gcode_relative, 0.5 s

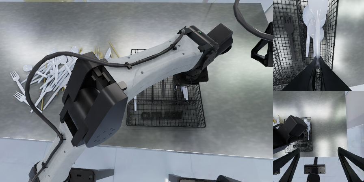R 271 -274 319, 49 1 -87, 1 -100 -1, 98. L 351 -161 64, 23 -14 -96, 5 -99 16, 8. Camera 62 -25 560, 43 8 -90, 8 -100 -5

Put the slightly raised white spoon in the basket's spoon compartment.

T1 G91 G1 X0.0 Y0.0 Z0.0 A0.0 B0.0 C0.0 S98.2
T2 G91 G1 X0.5 Y-0.2 Z-2.6 A-0.2 B-0.1 C-0.2 S23.4
